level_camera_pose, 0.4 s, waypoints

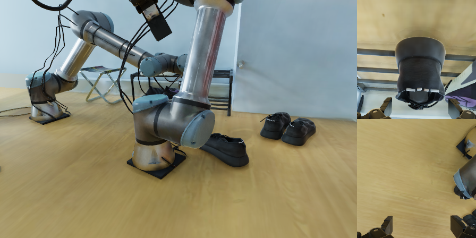R -20 5 340, 49 87 4, -7 0 100, 87. L 85 300 1159, 17 60 78, -98 3 20, 87. Camera 426, 0 38 93, 100 1 0
R495501335549587504493500600087 L521575540517560578402503520087

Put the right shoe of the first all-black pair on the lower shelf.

R495501335549587503493500600088 L489564530519571568403501526088
